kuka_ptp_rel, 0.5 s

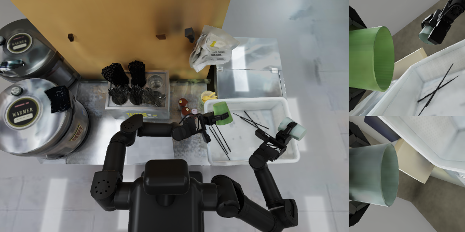R joints 43 -54 -19 -114 63 58 18, 337 -686 294, 62 -78 -9, 43 25 87, 88. L joints -69 4 -104 -85 -52 23 -2, 425 -309 288, 41 -91 -9, 43 28 -86, 91. Camera 69 -36 1334, 30 1 -95, 1 -100 -1

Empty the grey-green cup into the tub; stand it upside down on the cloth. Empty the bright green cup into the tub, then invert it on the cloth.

R: PTP_REL {A1 3.57, A2 -3.39, A3 -1.82, A4 -2.12, A5 4.30, A6 3.60, A7 5.80}
R: GRIP(64.2)
L: PTP_REL {A1 -1.33, A2 0.61, A3 -0.53, A4 -2.09, A5 -2.62, A6 3.05, A7 -2.27}
L: GRIP(64.0)
